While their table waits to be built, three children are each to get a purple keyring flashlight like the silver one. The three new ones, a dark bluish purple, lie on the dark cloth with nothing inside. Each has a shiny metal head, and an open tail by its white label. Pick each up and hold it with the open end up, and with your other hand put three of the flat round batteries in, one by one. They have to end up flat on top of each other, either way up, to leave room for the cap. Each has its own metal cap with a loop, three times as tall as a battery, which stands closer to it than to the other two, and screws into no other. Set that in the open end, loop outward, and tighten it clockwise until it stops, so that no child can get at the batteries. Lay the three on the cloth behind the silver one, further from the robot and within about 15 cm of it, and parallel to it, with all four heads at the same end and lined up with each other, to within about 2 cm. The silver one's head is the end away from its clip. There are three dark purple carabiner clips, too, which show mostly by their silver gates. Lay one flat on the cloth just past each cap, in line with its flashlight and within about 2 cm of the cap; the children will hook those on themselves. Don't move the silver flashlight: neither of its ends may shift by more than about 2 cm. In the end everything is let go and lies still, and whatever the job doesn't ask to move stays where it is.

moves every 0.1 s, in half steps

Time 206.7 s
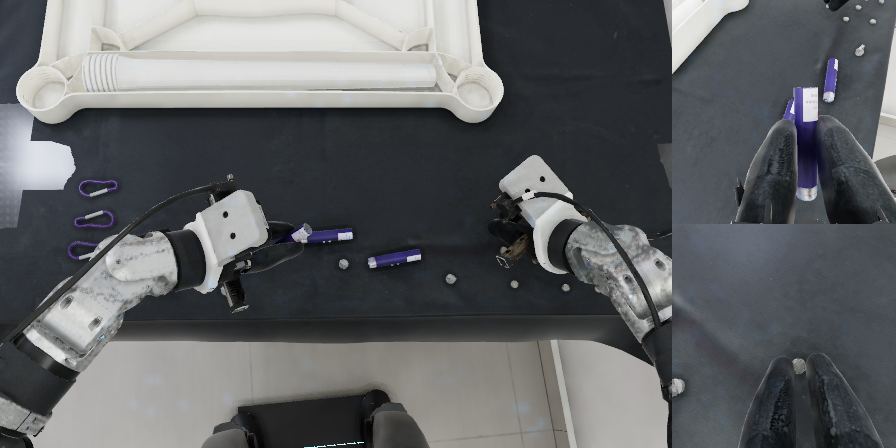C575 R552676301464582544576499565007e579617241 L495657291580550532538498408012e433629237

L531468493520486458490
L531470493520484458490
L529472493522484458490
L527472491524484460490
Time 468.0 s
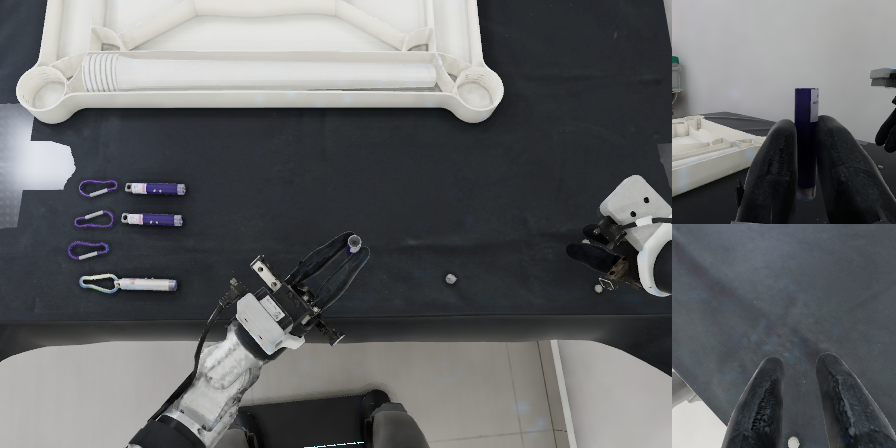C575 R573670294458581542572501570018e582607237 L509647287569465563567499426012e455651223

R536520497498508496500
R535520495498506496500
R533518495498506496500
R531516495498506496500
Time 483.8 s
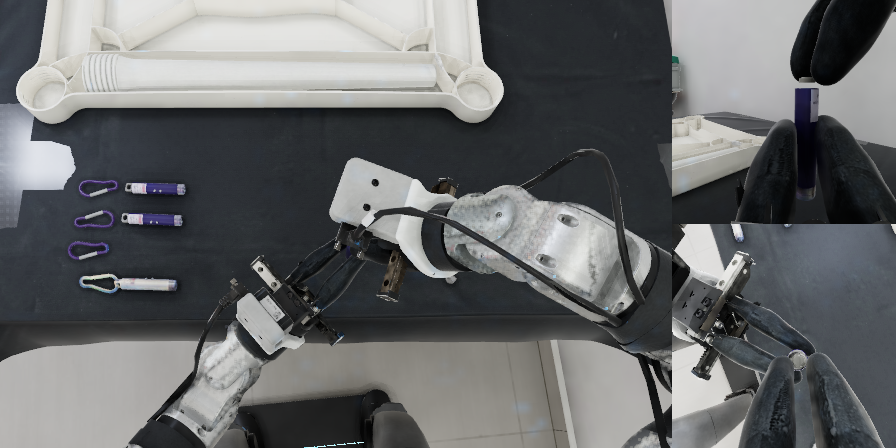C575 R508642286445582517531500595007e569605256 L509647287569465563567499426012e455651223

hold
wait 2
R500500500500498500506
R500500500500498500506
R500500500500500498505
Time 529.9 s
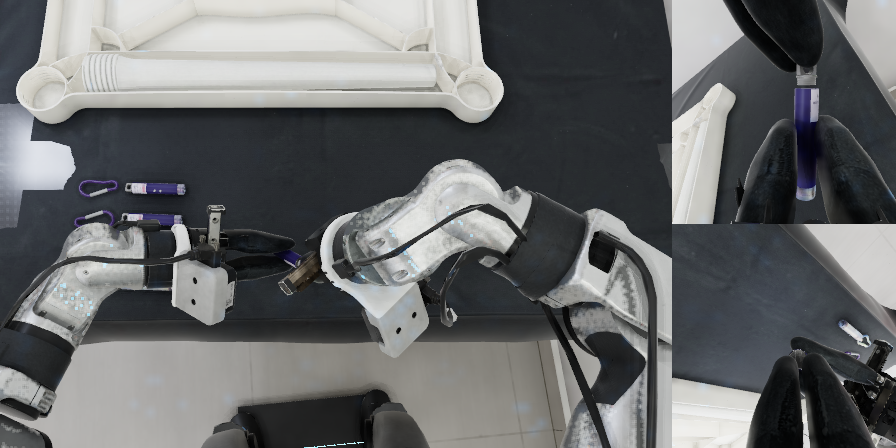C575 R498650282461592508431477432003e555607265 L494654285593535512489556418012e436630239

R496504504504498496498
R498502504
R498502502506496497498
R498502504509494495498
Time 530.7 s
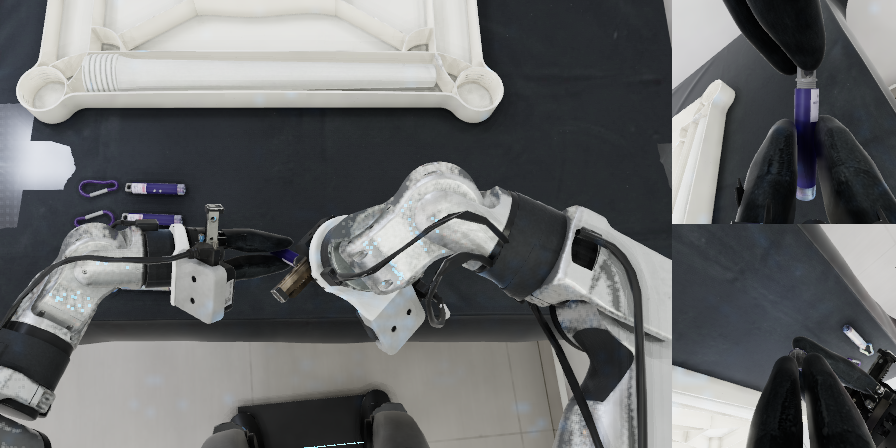C575 R497651282466593512434485426003e553607266 L493655286592536513490555417012e435630239

L504498498
L504498498
L504498498
L502498498
L502498498
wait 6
R500500500496506504498
R500500500489510507498
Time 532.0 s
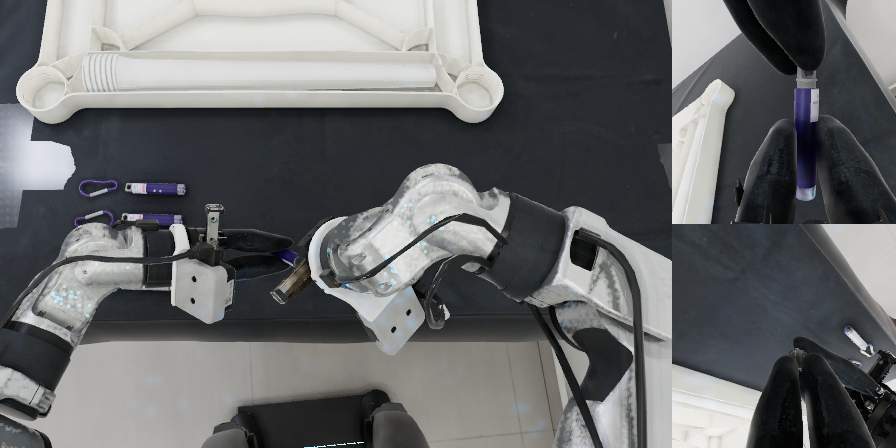C575 R497651282466593513434486426003e553607266 L493655286592536512490555417012e435630239

R498500500483514512498
R498502500480518516498
R498500502487514513498
R498498502493508507498 L502496500
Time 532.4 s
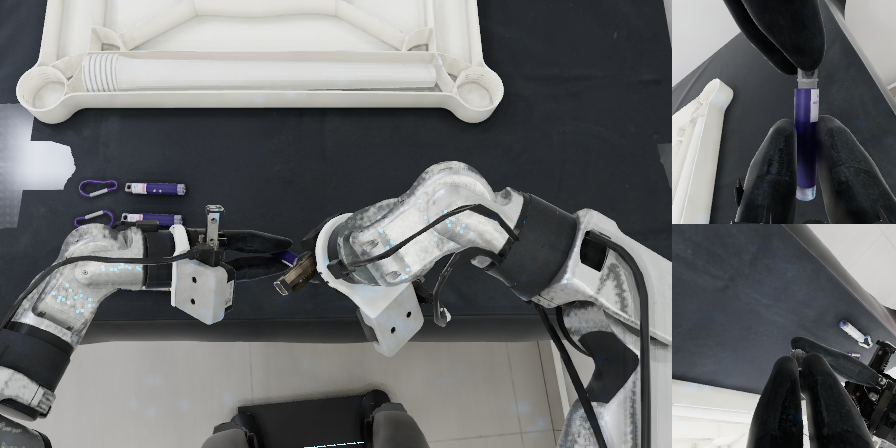C575 R497651282461592508431477432003e555608266 L493655286592537512489555417012e435630239

L502496500
L502496500
L502496500
L502496500
L502496500
L502496500
L502496500
L502496500
L502496500
L502496500
L502496500
R498498500493506505498 L502496500
R498498500489510509498 L502496500
R498498500487512511498 L502496500
R498498500485512511498 L502496500
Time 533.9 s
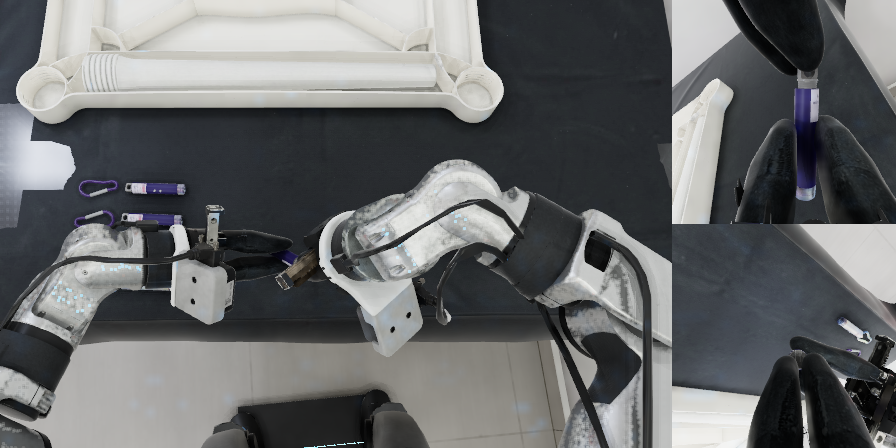C575 R497651282459591506429472436003e555608265 L493655286592537512489555417012e435630239

R498498500489510507498 L502496500
R498498500493506505498 L502496500
R498498500496504504498 L502496500
L502496500
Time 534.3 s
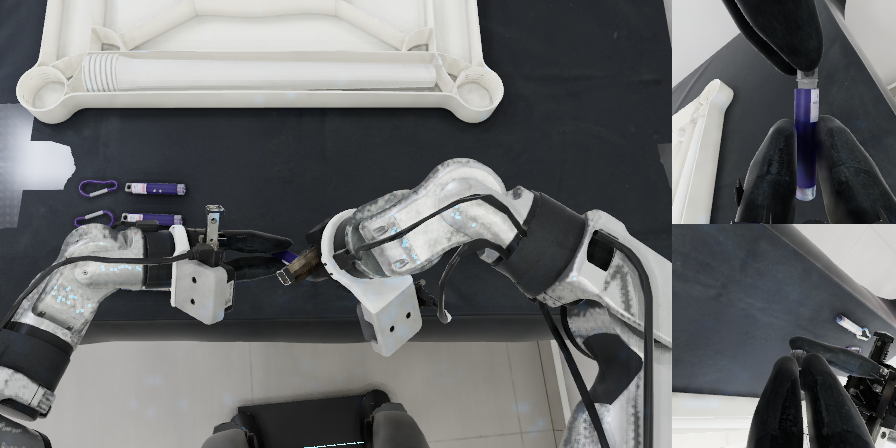C575 R497651282457590505428469438003e556609265 L493655286592536512489555417012e435630239

hold
L502496500
hold
L502496500
L502496500
hold
L502496500
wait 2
R498498500487512511498
R496500500476520520498
R496500500469526525498
R496498502467528525498 L502496500
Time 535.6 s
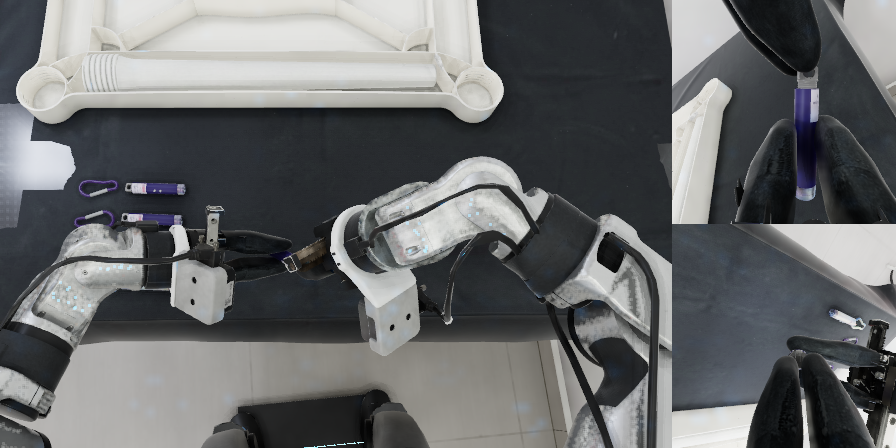C575 R497652282451587500426458448003e558610264 L493656285592537512489555417012e435630239

R496498502467528525498 L502494502
R496498500465528527498 L502494502
R496498500465528527498 L504494502
R496498500467528527498 L504494502
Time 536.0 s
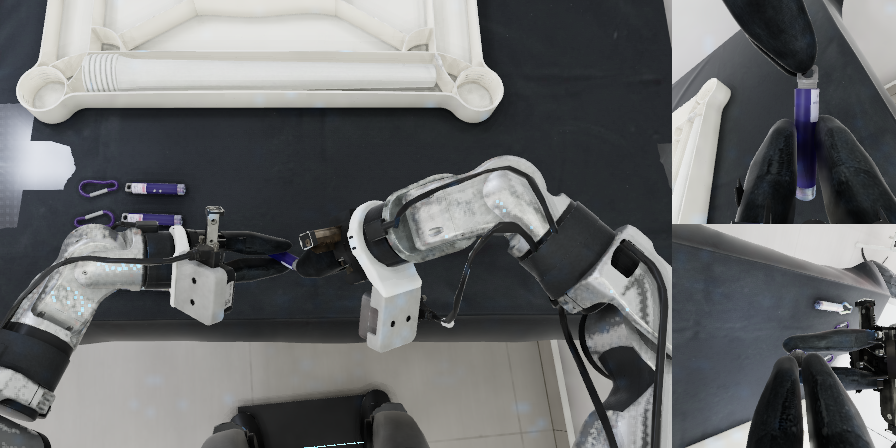C575 R497652281437578492427438472002e561613262 L493656285592537512489554417012e435630239

R496496500467528525498 L504494502
R496496500467528525498 L504494502
R494496499476520518498 L504494502
R496496500487510511498 L504492504
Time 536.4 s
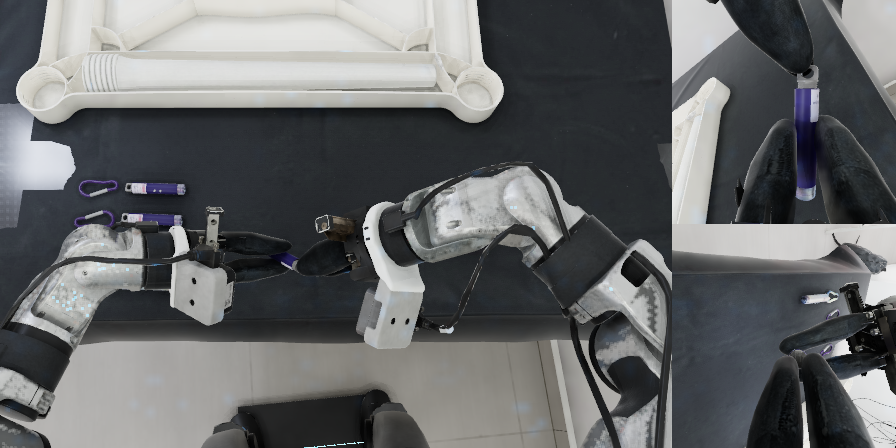C575 R496652281429570490431428491003e563616260 L493656285592538512488554417012e435630239

R496496500495504506498 L504492502
R496496500495502506498 L504494502
R496496500495502506498 L504494502
R496496498496502504498 L504494502
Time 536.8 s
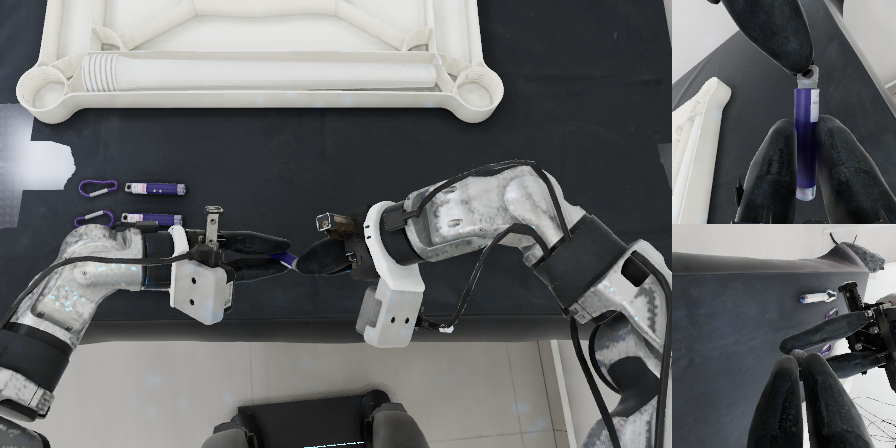C575 R496652281428569490432427493003e563616260 L493656285592537512489554417012e435630239

R496496498 L502494502
R496496498 L502494502
L502494502
L504494502
L504494502
L502494502
L502494502
R498498500493506507498 L502494502
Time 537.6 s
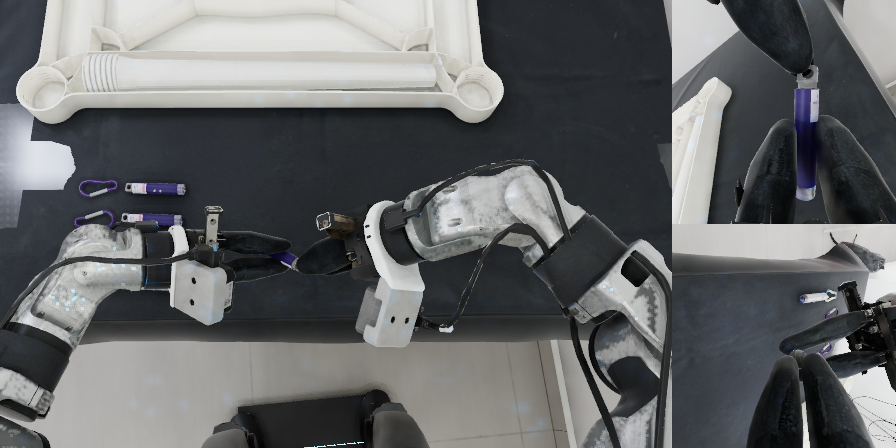C575 R496652281428569490432427494003e563616260 L493656285592537512489554417012e435630239

R498498500487510513498 L504494502
R498498500483514514498 L504494502
R498496500483516514498 L504494502
R498496500483516514498 L502494504
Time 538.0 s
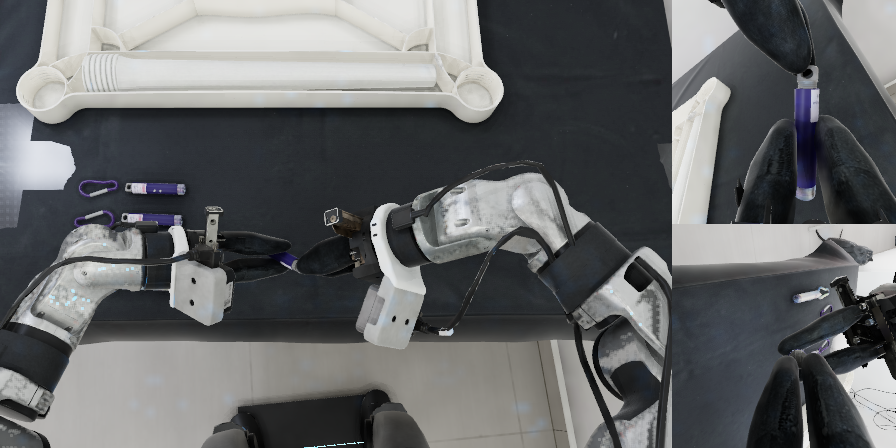C575 R496652281423563490436423504003e565617258 L492656285592537512489554417012e435630239

R500498500483516514498 L504492504
R500498502481516514498 L502494502
R500498502481516514498 L502494502
R500498502487510511498 L504494502
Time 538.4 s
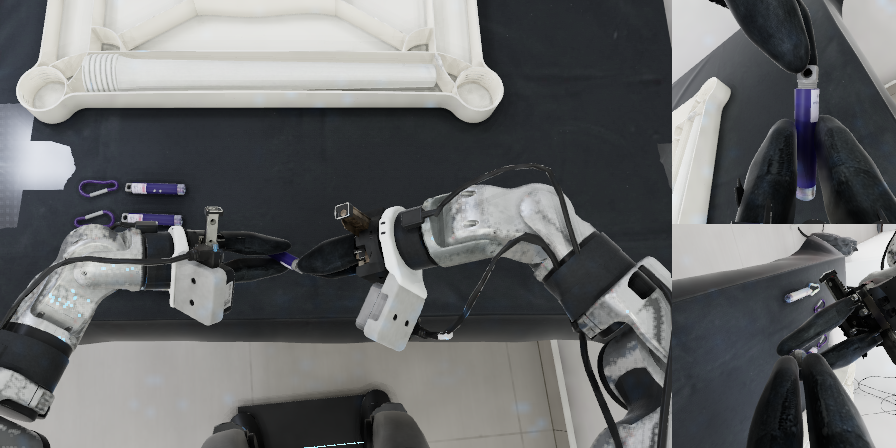C575 R496652281419558491441420514003e566619257 L492656285592538512489554417012e435630239

R498498500493506507498 L504492502
R498498500496502504498 L504494502
L504494502
L504494502
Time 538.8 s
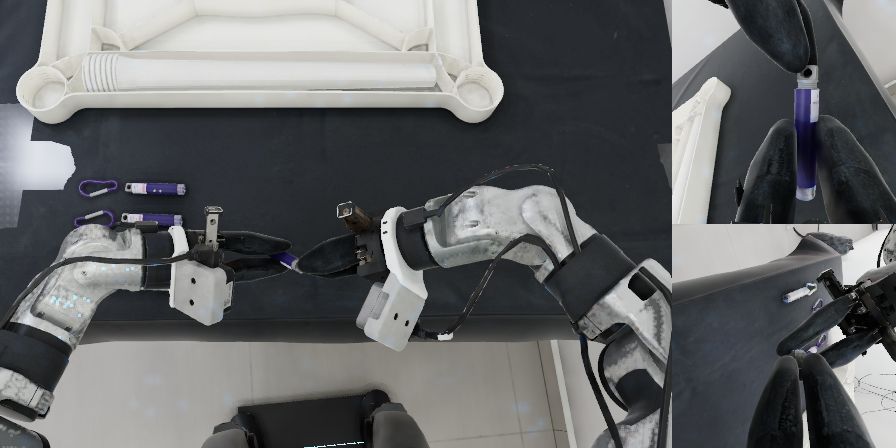C575 R496652281418556491443420517003e566619257 L492656285592537512489554417012e435630239

L504494502
L504494502
L504494502
L504494502
R498498498 L504494502
L504494502
L502494502
R498498498 L502494502
R498496498509492495498 L504494502
R498496498519484488498 L504494502
R500498500528476481498 L504494502
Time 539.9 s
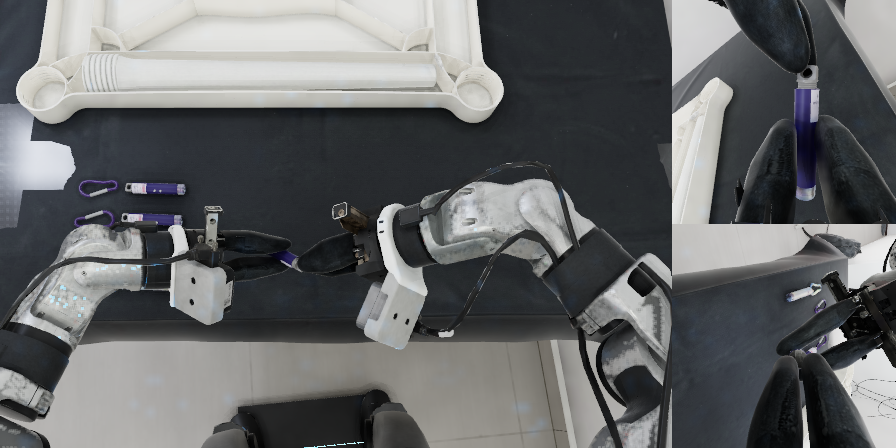C575 R496652282421561491438422508003e565618258 L493655286592537513489555417012e435630239

R500500500528476479498 L502496502
R500500500528474479498 L502496500
R500498500528474479498 L502496500
R500498500530474479498
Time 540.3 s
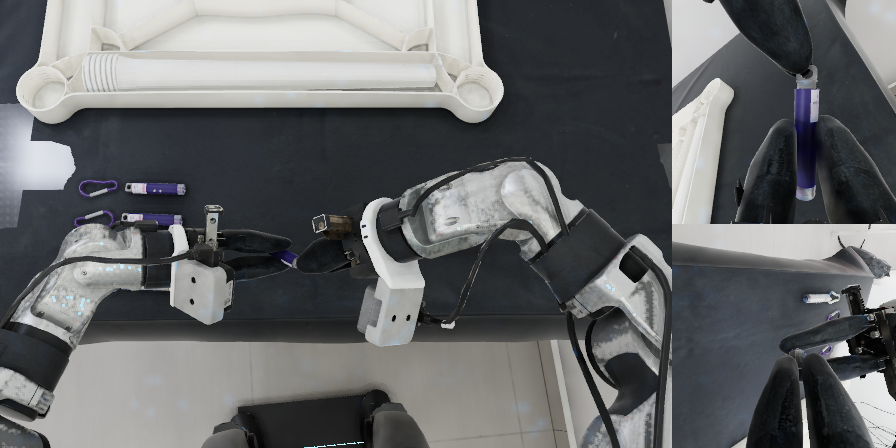C575 R497651282432573491429431484003e562615261 L493655286592537513489555417012e435630239

R500500500530474479498
R498498500530474479498
R498498500530474479498
R498498500530476479498
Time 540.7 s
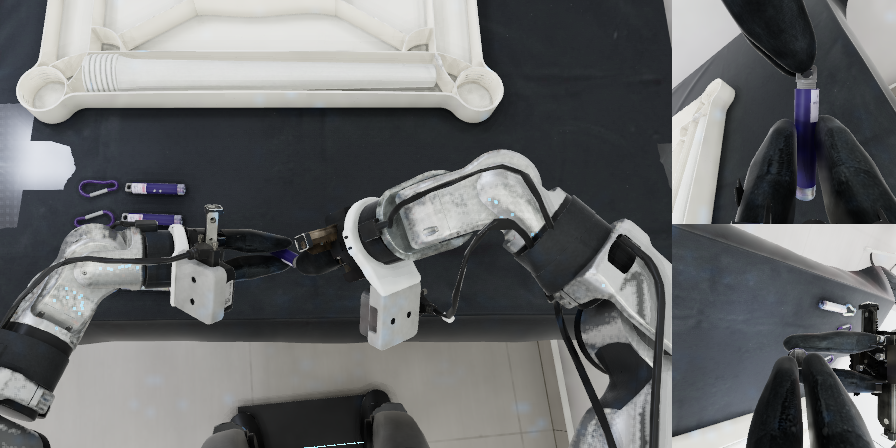C575 R497651282444582495425447461003e559612263 L493655286592536513490555417012e435630239

R498498500530474479498
R498498500519484486498
R500498500509492495498
hold
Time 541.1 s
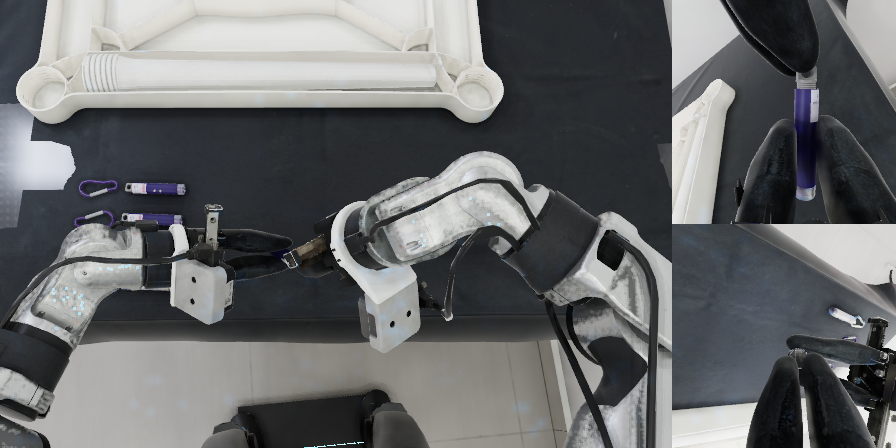C575 R497651282451587499426457449003e557610264 L493655286592536513490555417012e435630239

hold
hold
R500500500
hold
R500500500
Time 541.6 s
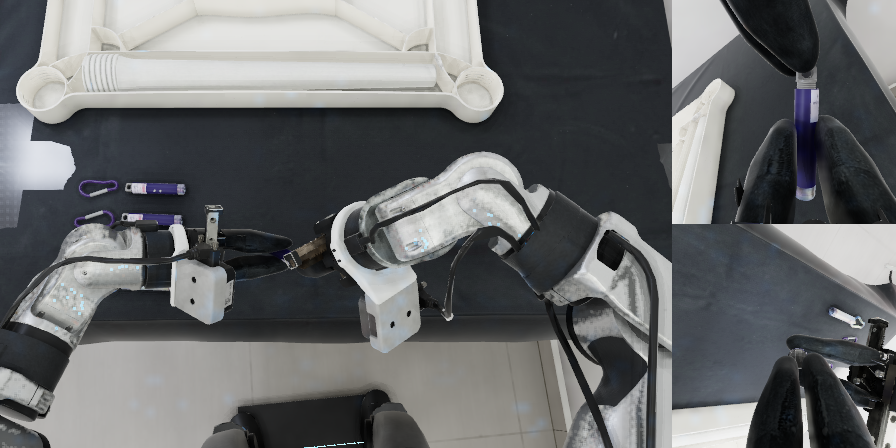C575 R497651282451587499426458448003e557610264 L493655286592536513490555417012e435630239

R500502500
hold
R502504500
R502502500
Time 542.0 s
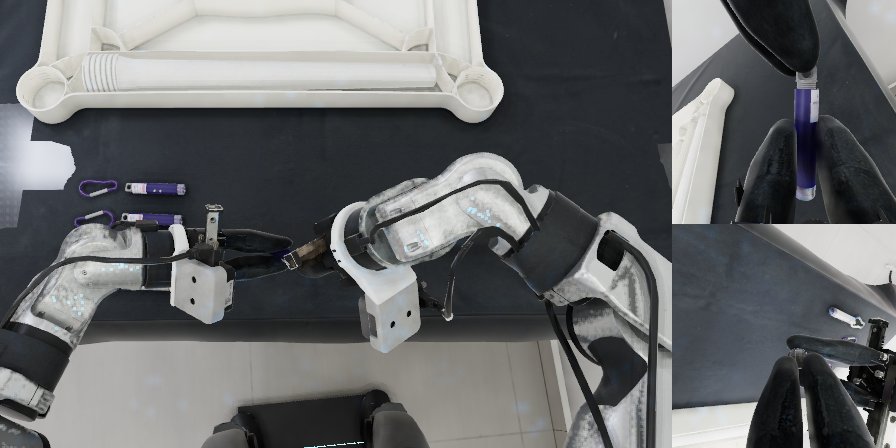C575 R497651282450587499426457448003e557610264 L493655286592537513490555417012e435630239

hold
hold
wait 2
R500502500500500504498
R502502500499496506498
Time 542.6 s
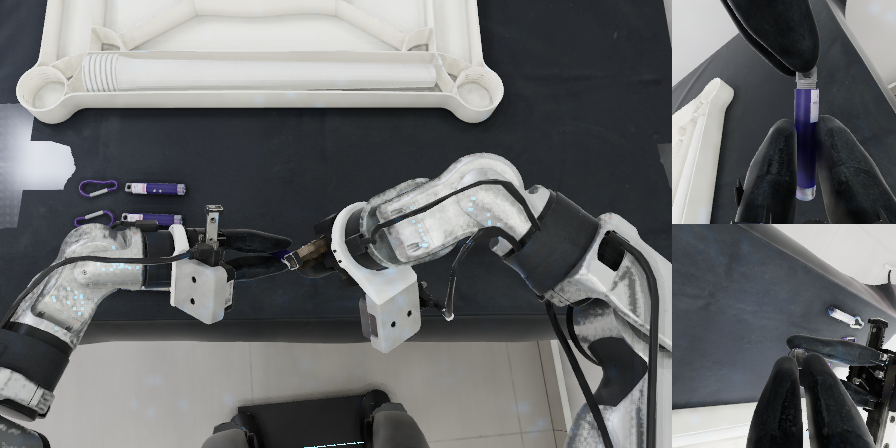C575 R497651282450586499427457447003e558610264 L493655286592537513489555417012e435630239

R502502500501494510498
R502502500501494510498
R500500500499496508498
hold
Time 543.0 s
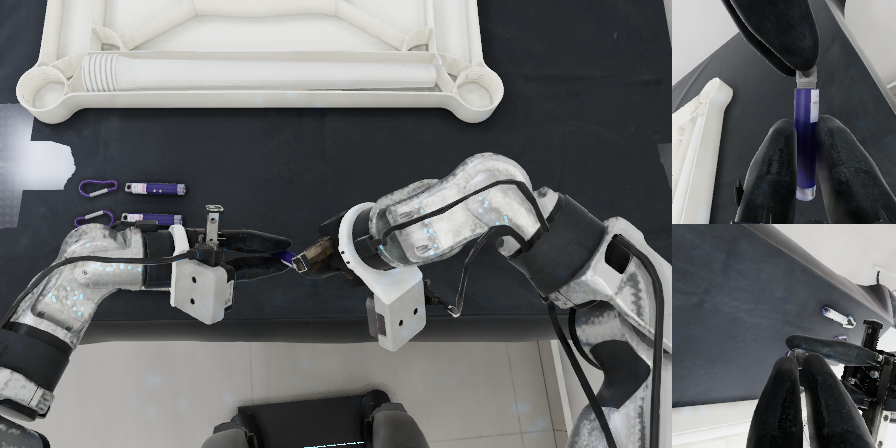C575 R497652282446584498431455444003e558612264 L493655286592537512489555417012e435630239

hold
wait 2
R500498498
R505496494
R505494492
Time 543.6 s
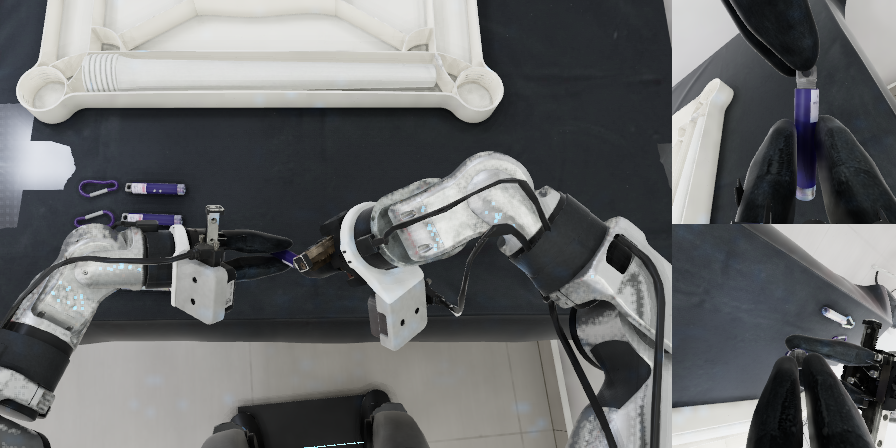C575 R497651282446584498431454444003e559611263 L493655286592536512489555417012e435630239

R507492495
R504494496
R504494496
R502496498 L496502504
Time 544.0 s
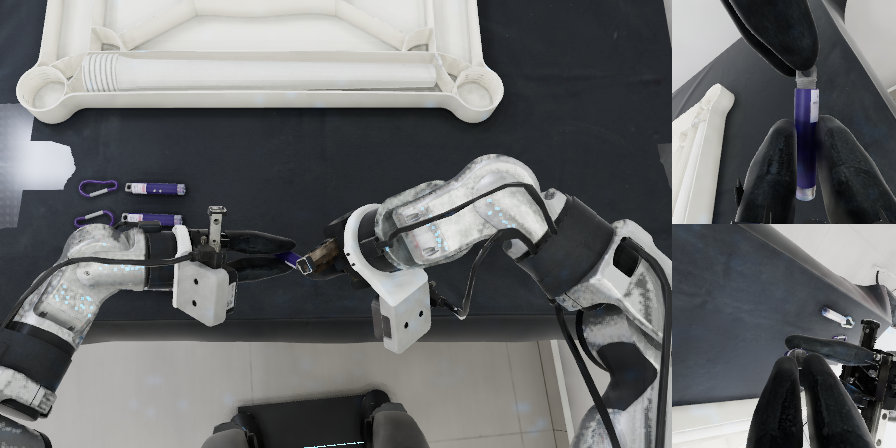C575 R498651281446584499431455444003e559611263 L494654285593535512489556418012e436631239

L496502504
L496504504
L496504504
L496504502
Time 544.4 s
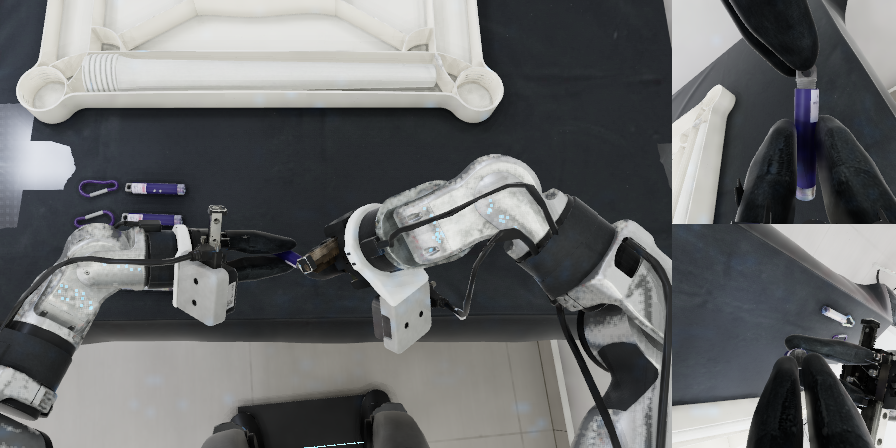C575 R498650282446584499430454445003e560611263 L494654285593535512489556418012e436631239

L496504502
L496504502
L496504502
L496504502
L496504502
L498504502
L498504502
L498502502
R502500498 L498502502
R504498498
R504498496
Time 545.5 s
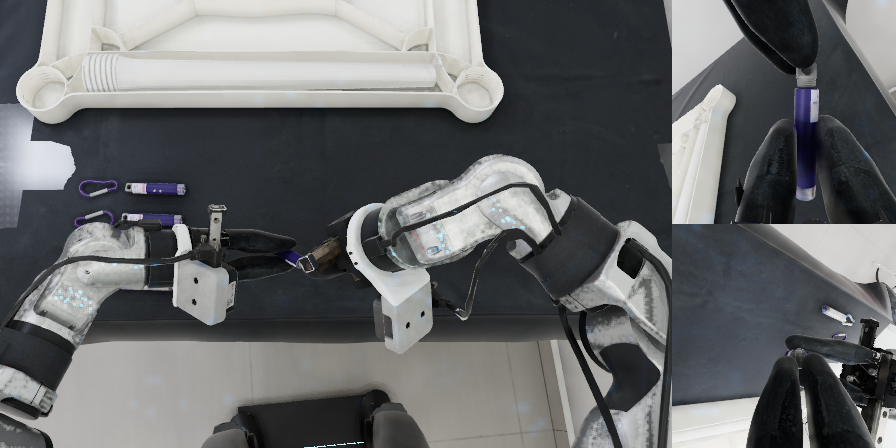C575 R498650282445584499430454445003e560611263 L494654285593535512489556418012e436630239

R504498496
R504498496
hold
hold
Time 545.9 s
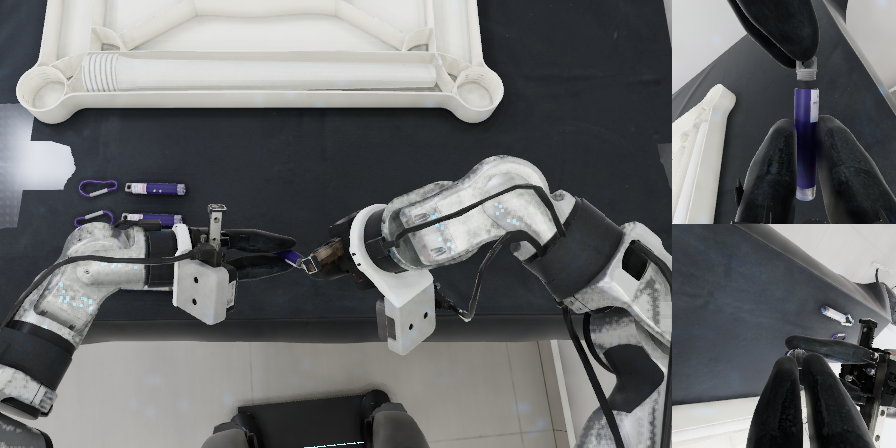C575 R499650281445584499430454445003e561611262 L494654286593535512489556418012e436630239

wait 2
R498500498
R496500500
hold
R496500500
R494502501
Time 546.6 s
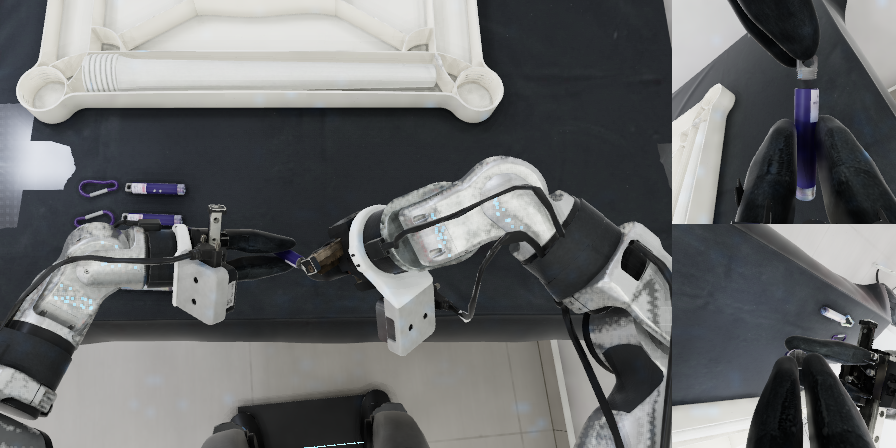C575 R499650281446584499430454445003e560611263 L494654285593535512489556418012e436630239

R494502501
R496500502
hold
hold
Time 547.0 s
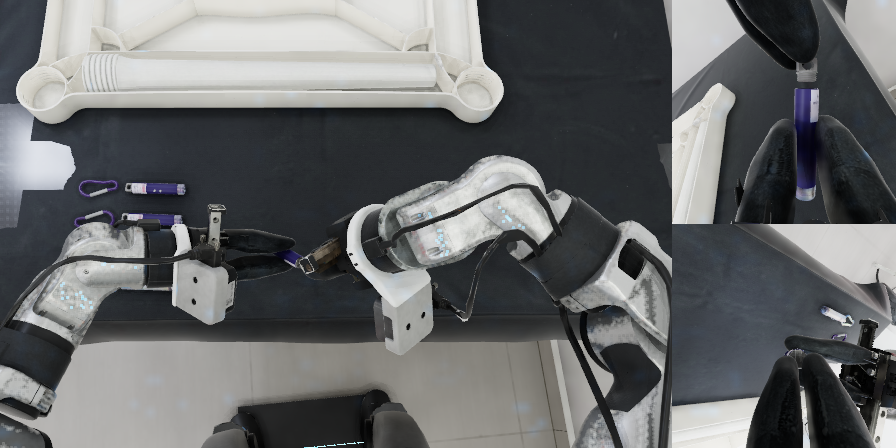C575 R498650281446584499430454445003e560611263 L494654286593536512489556418012e436630239

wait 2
R496500500
hold
R496500500
R496500502
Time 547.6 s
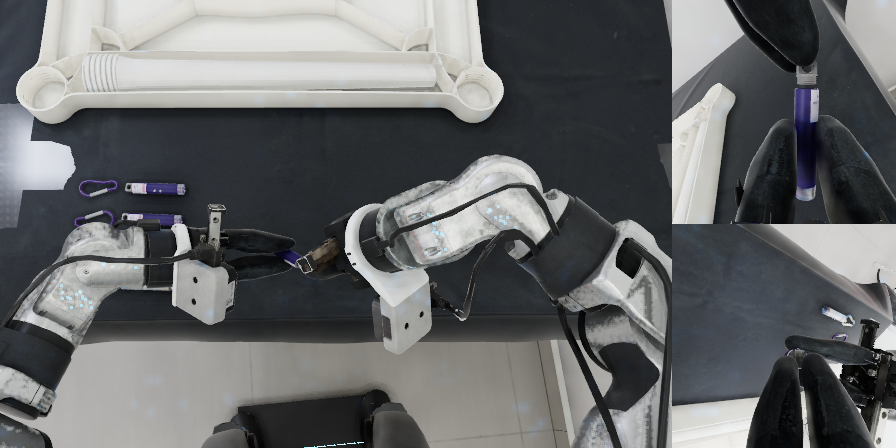C575 R498650282446584499430454445003e560611263 L494654286593536512489556418012e436630239

R494502501
R494502501
R496500500
R494500501
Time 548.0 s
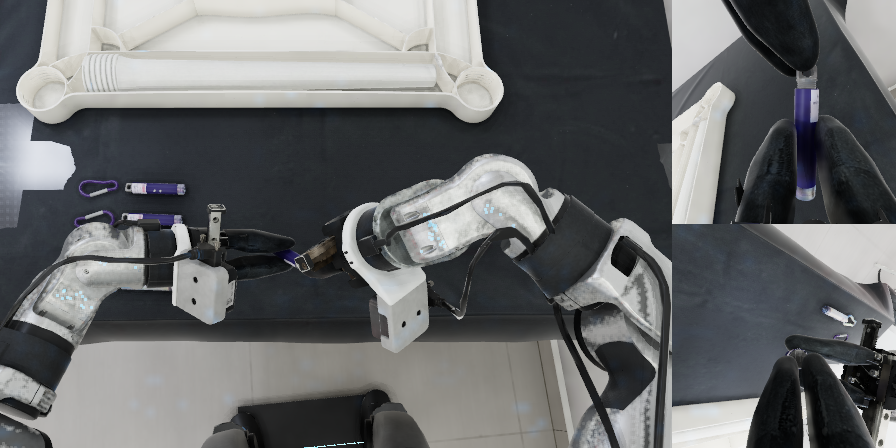C575 R498651282446584499430455445003e559611263 L493654286593536512489556418012e436630239

R494500501
R494500501
R496500500
R496500500
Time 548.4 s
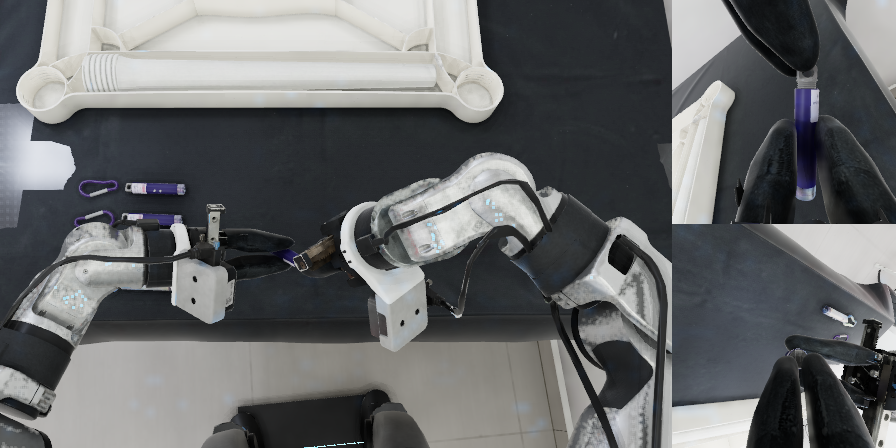C575 R497651282446584499430455445003e559611263 L493655286592536512489555417012e436630239

R496498500
R496498500
R496498500
R496500500
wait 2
R498498500504498498498
R498496500509494495498
R498496500513492493498
R496496500513490493498
R496498500511492493498
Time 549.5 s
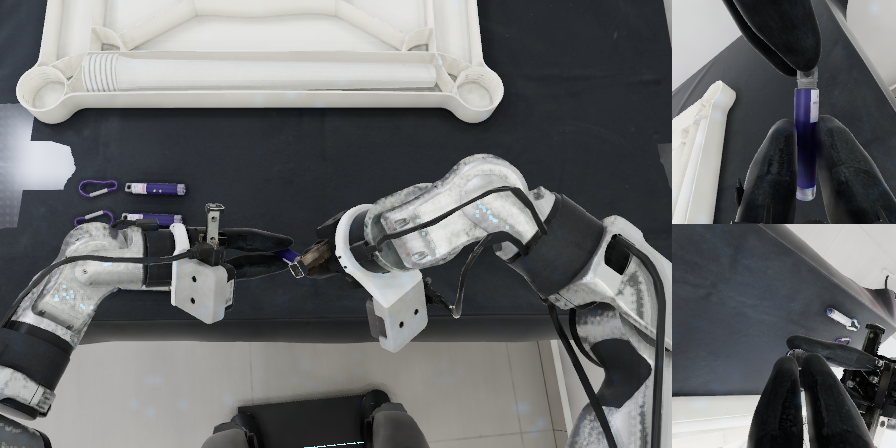C575 R497651282450587502430461439003e558610264 L493655286592536513490556418012e435630239

R496500500511492493498
R496498500506494497498
R496498500
R496498500
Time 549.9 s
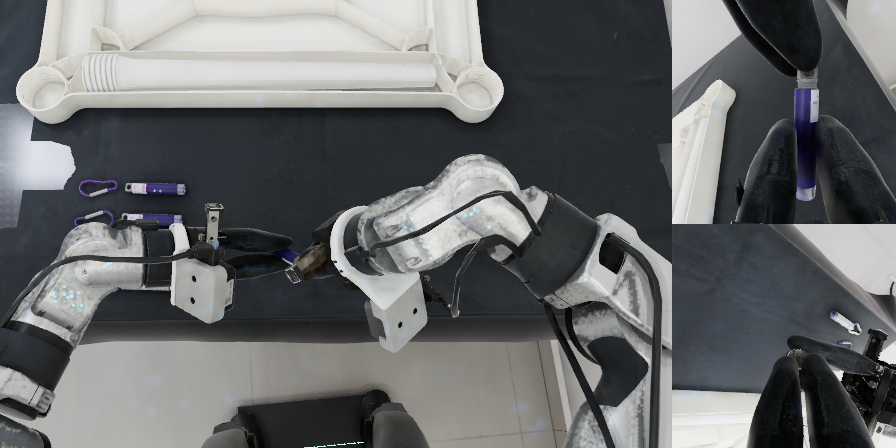C575 R497651282452588504431465436003e557610264 L493655286592536513490555417012e435630239

R496498500
R496498500
R496498502
R496498502
R496498500
R498496500
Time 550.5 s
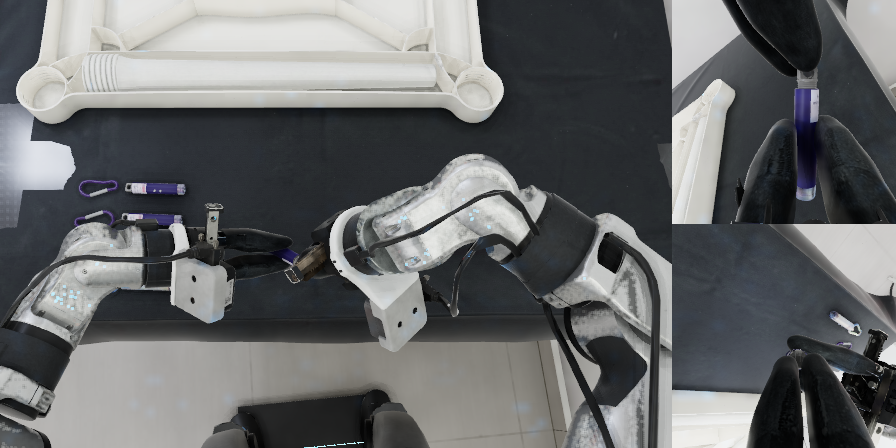C575 R497651282452588504431465436002e557610264 L493655286592536513490555417012e435630239

R498496500
R498496500
R496496500 L502498498
R496496500
R498498500489510509498
R498498502476518518498
R496498502468524523498
R496498502465524525498
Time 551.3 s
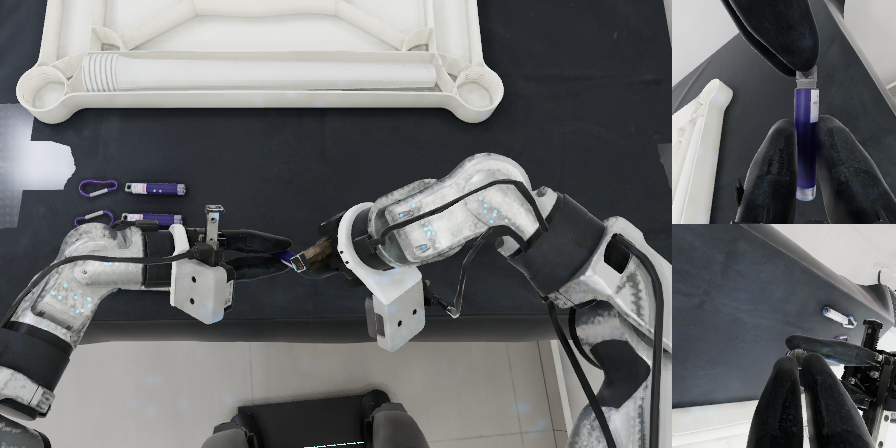C575 R497651282445584497430452447002e559612263 L493655286592537512489555417012e435630239

R498498502465526525498 L502496500
R496498502464528525498 L504496500
R496498502464526525498 L504494500
R496496502465526525498 L504494500
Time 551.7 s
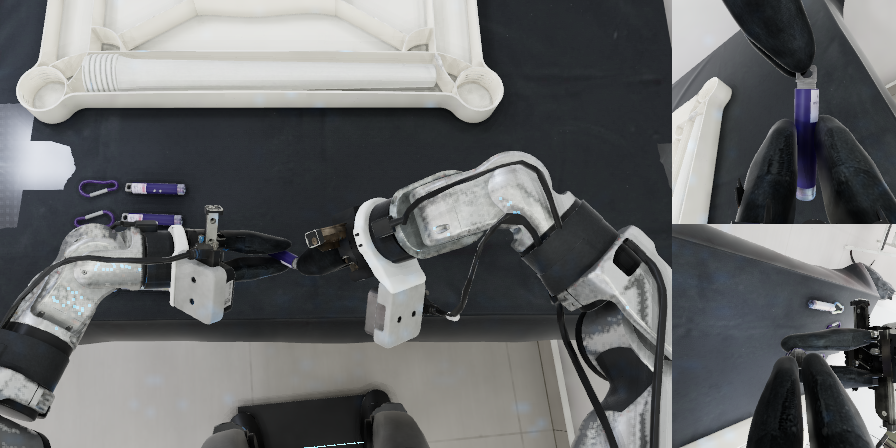C575 R497652282434574491431434470002e561614262 L492656286592537512489554417012e435630239

R496496502465526525498 L504494500
R496496502465526525498 L504492500
R496496502464526525498 L504492500
R496496500464526525498 L504492500
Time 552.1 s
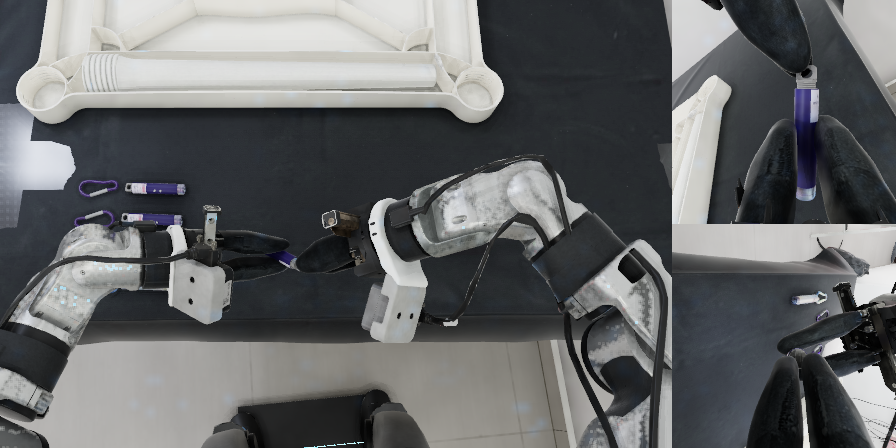C575 R496652282423563488438422495002e563618260 L492656286592538512489554417012e435630239

R498496500464526525498 L506492501
R498496500465526527498 L506492501
R498494498465524525498 L506492501
R498494498465524525498 L506492501
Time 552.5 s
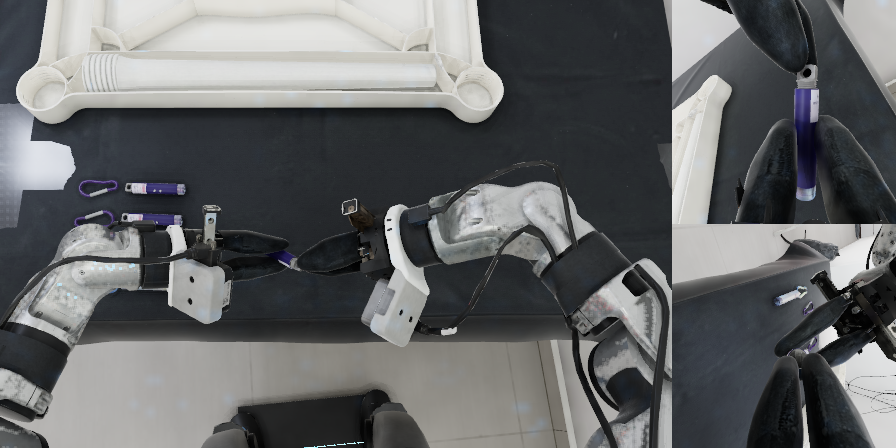C575 R496652282413549490450416520002e565621257 L492656286592538513489554417012e435630239

R496494498464524525498 L506492501
R496494498464524525498 L506494501
R496494498465522525498 L506494501
R496494496465522525498 L504494498
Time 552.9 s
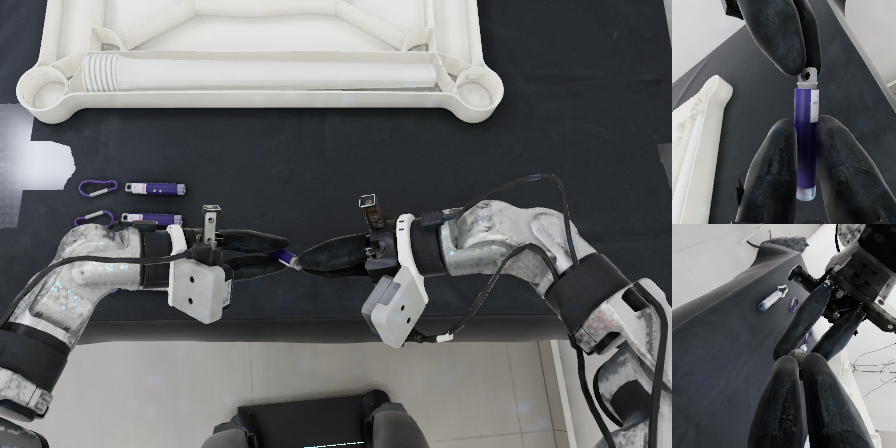C575 R496652282407535495466417544002e567624254 L492656286592537513489554417012e435630239

R496494496465524527498 L504494498
R496494496465524525498 L504494500
R497492494465522525498 L504494500
R496492496465522525498 L506494499
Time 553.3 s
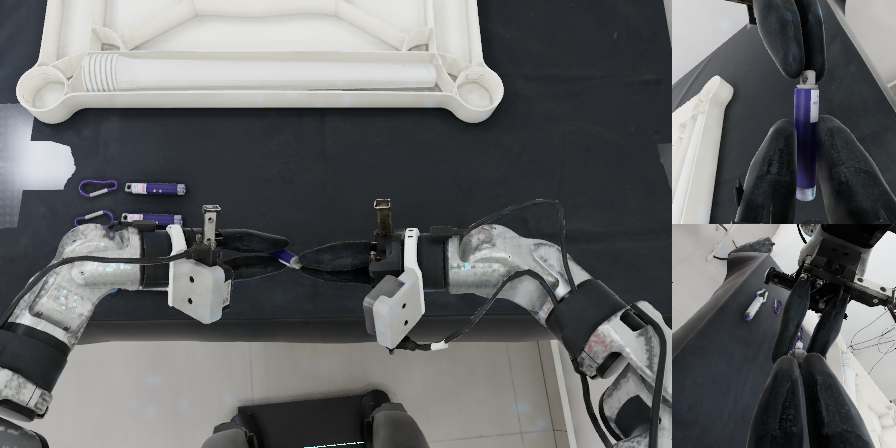C575 R495652282403522504486424564002e569627250 L492655286592537513489555417012e435630239

R497492494465522525498 L504494498
R497492494465522525498 L504496498
R497494494465522525498 L504496498
R497492494465522525498 L504496498
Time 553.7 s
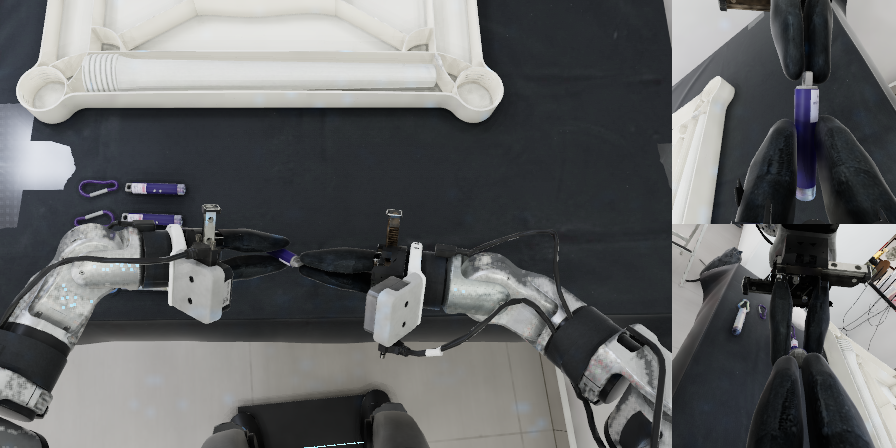C575 R495652283402511517507438578002e570630246 L492655286592537513490555417012e435630239

R497492494465520525498 L504496498
R497494492465520525498e505522472 L504496498
R495494491467522527498e503524470 L504498498
R495492493467522525498 L504498498
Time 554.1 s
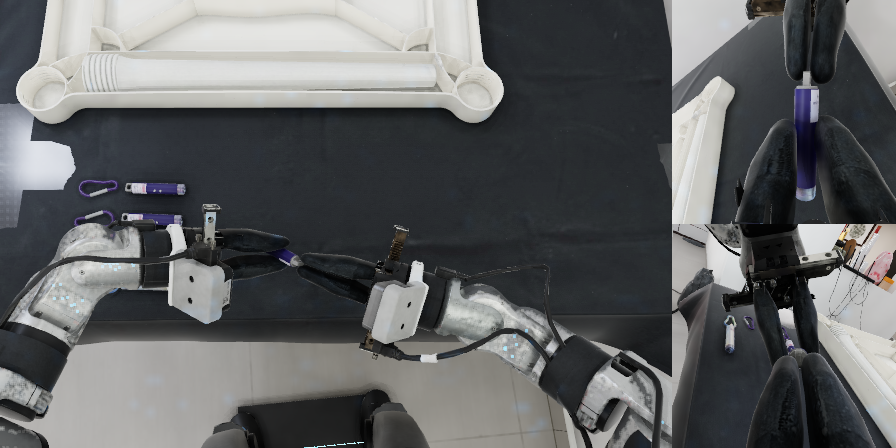C575 R495652283405501531527458586002e571633242 L492655286592537513490555417012e435630239

R495492493468520523498 L504498498
R495492491465520525498 L504496498
R495492491465520525498 L504498498
R495492491467520525498 L504498496
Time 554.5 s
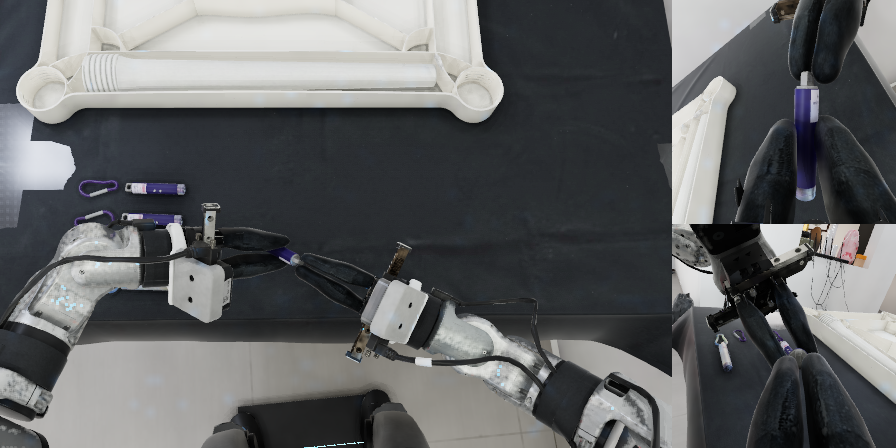C575 R495651283411497545544480587002e571636238 L492655286592537514490555417012e435630239

R495492491467520525498 L504498496
R495494491467520525498 L504500496
R495494489465520525498 L502500496
R495494489465520525498 L503500494
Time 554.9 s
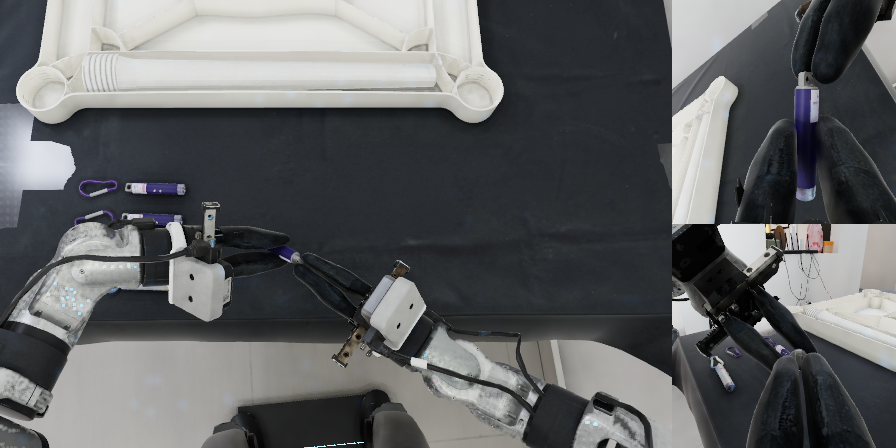C575 R495651283419495559559503581002e570638235 L492655287592536514491556417012e435630239

R493494489465520525498 L503500494
R493494489465520525498 L503500494
R495494489467520525498 L503500494
R495494489467520527498 L503500494
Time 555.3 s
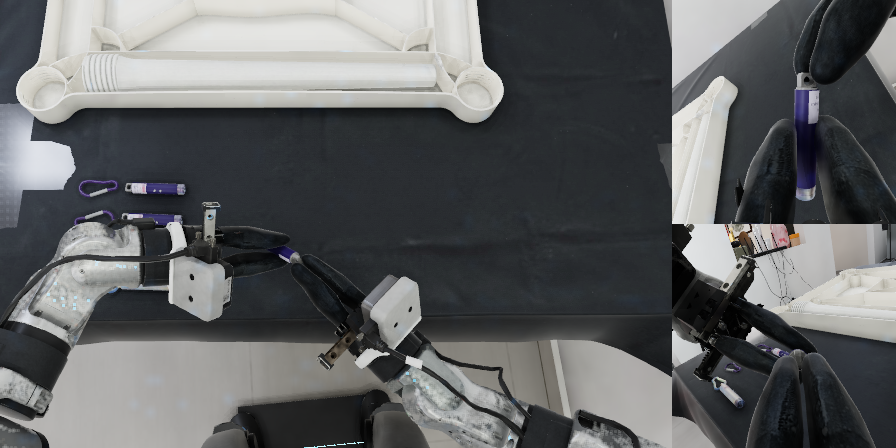C575 R495651284430498571568527568003e569641232 L492655287592537514491555417012e435630239

R495494489467520527498 L503500494
R497494490465520527498 L503500494
R497494490465520525498 L503500494
R497494490465520525498 L503500494
